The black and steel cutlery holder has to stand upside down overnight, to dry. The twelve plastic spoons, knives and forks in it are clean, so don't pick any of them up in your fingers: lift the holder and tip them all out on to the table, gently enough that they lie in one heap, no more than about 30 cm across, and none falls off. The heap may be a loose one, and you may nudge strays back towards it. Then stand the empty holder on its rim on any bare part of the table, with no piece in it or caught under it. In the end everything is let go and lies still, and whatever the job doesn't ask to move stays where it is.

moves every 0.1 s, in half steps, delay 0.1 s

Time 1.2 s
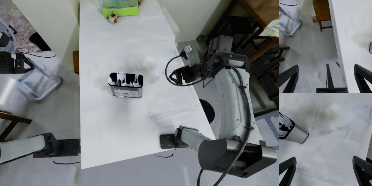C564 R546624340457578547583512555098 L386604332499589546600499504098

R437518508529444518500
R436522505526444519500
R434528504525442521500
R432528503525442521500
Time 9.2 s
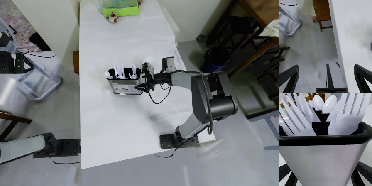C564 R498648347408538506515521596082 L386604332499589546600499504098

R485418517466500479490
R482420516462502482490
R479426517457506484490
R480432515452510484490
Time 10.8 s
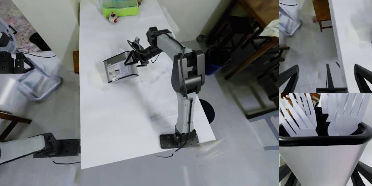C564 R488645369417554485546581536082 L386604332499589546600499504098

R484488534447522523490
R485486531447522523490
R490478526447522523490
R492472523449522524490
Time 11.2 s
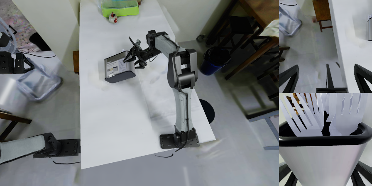C564 R486651374412544481544589504082 L386604332499589546600499504098

R492460521451520528490
R495450520454520531490
R497448516451518532490
R498446513450518531490
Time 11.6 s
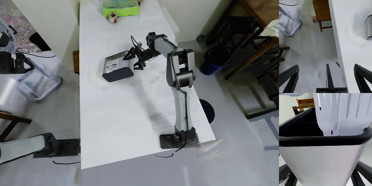C564 R485651377409537483539591484082 L386604332499589546600499504098

R500446509450516531490
R500444504449514529490
R501440498449512524490
R500436491450510521490
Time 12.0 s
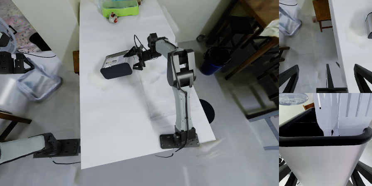C564 R485650379405529484532589467082 L386604332499589546600499504098

R501432479450508516490
R502426468450506512490
R505422456449506505490
R505420447450506503490
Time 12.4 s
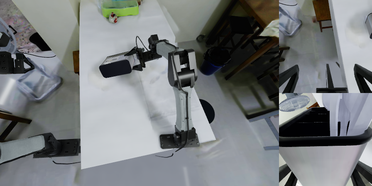C564 R486649376404523484528579445082 L386604332499589546600499504098

R503420442453504502490
R500422440455504501490
R497422437459504498490
R498422430460504496490
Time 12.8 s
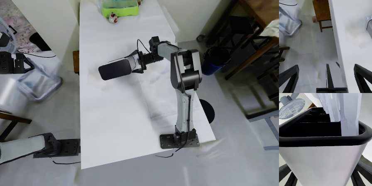C564 R487647367405525482530563428082 L386604332499589546600499504098

R496422425461504495490
R497424423460504492490
R496426420460506490490
R496426420459506487490
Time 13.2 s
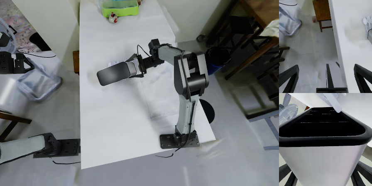C564 R487645357407530479533546418082 L386604332499589546600499504098

R496432420460510486490
R497438423460512486490
R497442445472510493490
R495448454474510494490
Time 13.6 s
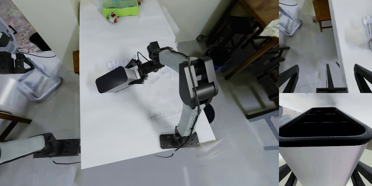C564 R487643345411539477534522408082 L386604332499589546600499504098

R496454463476510495490
R496456456476512495490
R495456464483508499490
R495460469487508500490
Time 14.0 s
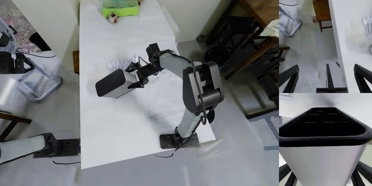C564 R487643340412542477530510405082 L386604332499589546600499504098

R496462476489506499490
R497462474491506500490
R496464471491506500490
R496466471491506500490
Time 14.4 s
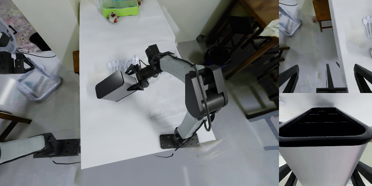C564 R486642337413545478527504404082 L386604332499589546600499504098

R498468472491506500490
R498468477491504500490
R498468481
R498468486
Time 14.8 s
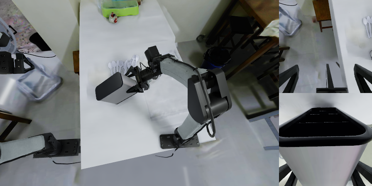C564 R486642335414547478524499403082 L386604332499589546600499504098

R500470487
R500470487
R500470487
R500470487
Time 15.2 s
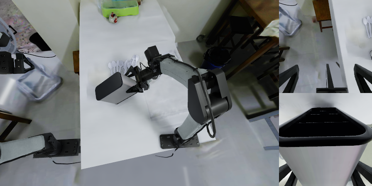C564 R486642335414547478524499403082 L386604332499589546600499504098

R499470488
R498472490501498507490
R495476496503498508490
R496478500505498509490
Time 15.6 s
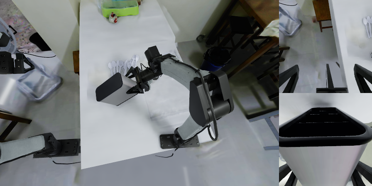C564 R487641333415548478523496403082 L386604332499589546600499504098

R495482502505498509490
R495486502503498508490
R495488502503498508490
R495488502503498508490
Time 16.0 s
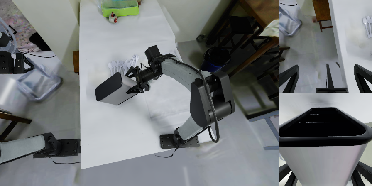C564 R486640333415547478523497403082 L386604332499589546600499504098

R495490502501498507490
R497492501
R500494500
R499498502
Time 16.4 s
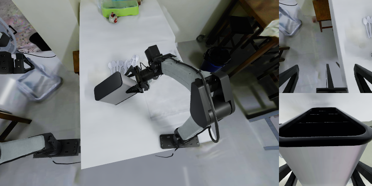C564 R486639333413545478524498403082 L386604332499589546600499504098

hold
hold
hold
R503512504502500496509
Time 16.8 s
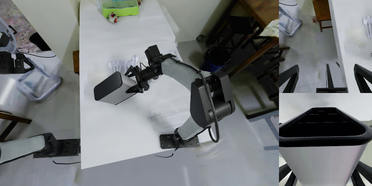C564 R486639333413545478524498403082 L386604332499589546600499504098

R505524503
R519540507503500493500
R532560511504502486500
R548582512502502477500
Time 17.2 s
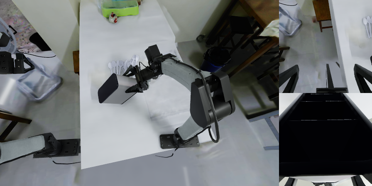C564 R486637333412540477526502404082 L386604332499589546600499504098

R560596513499504473500
R566610516500504467500
R567622512500502462500
R555614506501502461500
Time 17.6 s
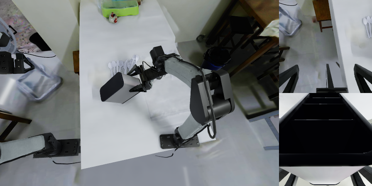C564 R491639335410538478524502403082 L386604332499589546600499504098

R552620503502500459500
R550626502503500457500
R552632503502498454500
R548628501500498453500
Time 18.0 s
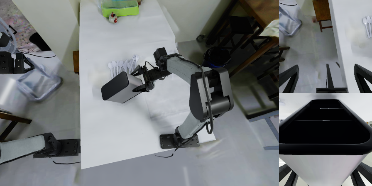C564 R495643337410538480523503403083 L386604332499589546600499504098

R544624496500498453500
R541618493499498455500
R542616491499498455500
R541618493497498454500
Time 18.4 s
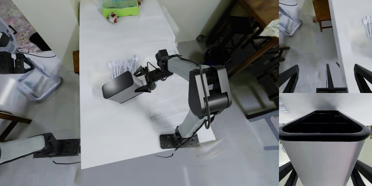C564 R496646338411540480523504403083 L386604332499589546600499504098

R541616493497498454500
R540612490496498456500
R540604490497498461500
R536594489496498463500
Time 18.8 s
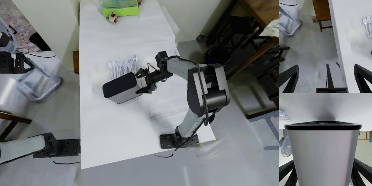C564 R498651338413545481524504403083 L386604332499589546600499504098

R534588489495498464500
R530582488494498466500
R530580488494498466500
R530580488494498466500
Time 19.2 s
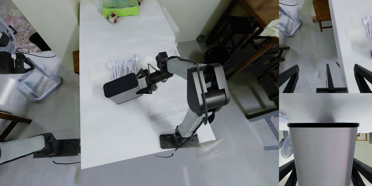C564 R498652338413546481524504403083 L386604332499589546600499504098

R530580488494498466500
R528572487495498469500
R525552490497500474500
R518528495500500480500
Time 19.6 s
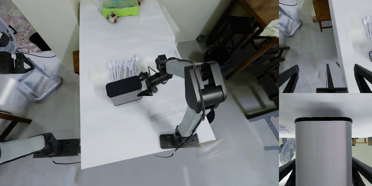C564 R501661337419554479525500403082 L386604332499589546600499504098

R511512501500500487500
R506504501500500491500
R506504501500500491500
R506504501499502493500
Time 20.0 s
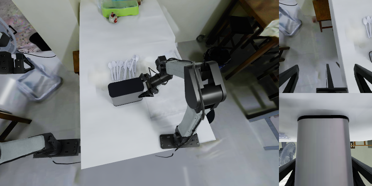C564 R501661337419555479525500403082 L386604332499589546600499504098

R506504501499502493500
R504502500
R504502500
R504502500
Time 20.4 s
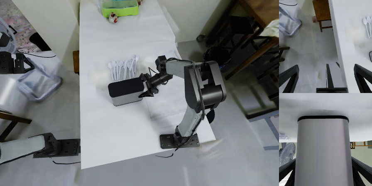C564 R502661337420556479526500403082 L386604332499589546600499504098

hold
hold
hold
hold
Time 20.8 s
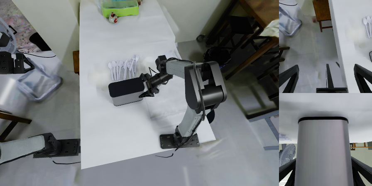C564 R502662337421558479525500403082 L386604332499589546600499504098

hold
R498500499497500501516
R498500499499500502516
R496496500499500506509
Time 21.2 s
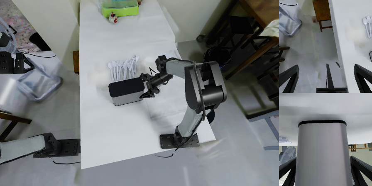C564 R503663337423561479524498403097 L386604332499589546600499504098

R492492503502498510500
R493492501502498510500
R493492501502498510500
R508486506501498512500
R526482510500498513500
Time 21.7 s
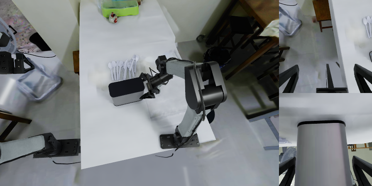C564 R503662337422559479525498403097 L386604332499589546600499504098

R552476516498498514500
R567472517498498514500
R551478504497496512500
R549470495495494515500
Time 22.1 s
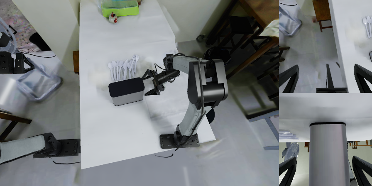C564 R514658342418554482521501402097 L386604332499589546600499504098

R550462493494492517500
R555448500492492521500
R560438500492494523500
R536452489491494518500
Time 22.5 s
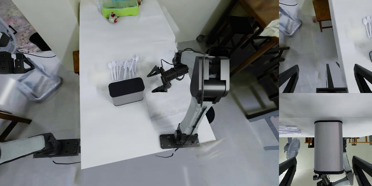C564 R522653345415549482522502403097 L386604332499589546600499504098

R512468479490492513500
R498482477489494508500
R494490484490496506500
R494494490493496506500
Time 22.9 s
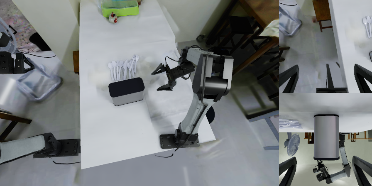C564 R525650343413545480523502403097 L386604332499589546600499504098

R494496493494498504500
R495498496495498502500
R495498496
R496498498
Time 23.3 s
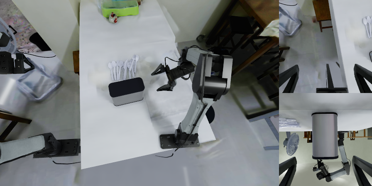C564 R524649343412543478524500403097 L386604332499589546600499504098

hold
hold
hold
hold
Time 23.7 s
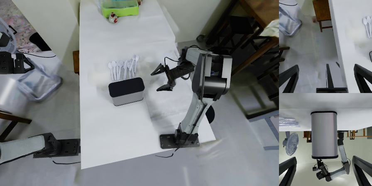C564 R524649343412543478525499403097 L386604332499589546600499504098

hold
hold
hold
hold
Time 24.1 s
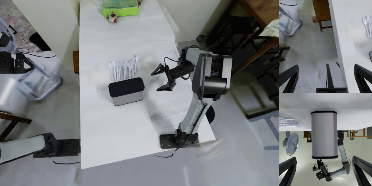C564 R524649343412543478525499403097 L386604332499589546600499504098

hold
hold
hold
hold
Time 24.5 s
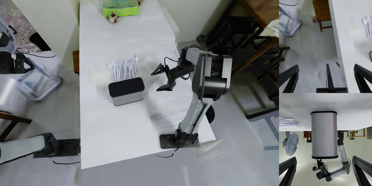C564 R524649343412543478525499403097 L386604332499589546600499504098

hold
hold
hold
hold
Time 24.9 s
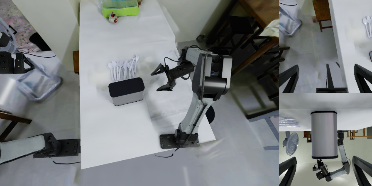C564 R524649343412543478525499403097 L386604332499589546600499504098

done
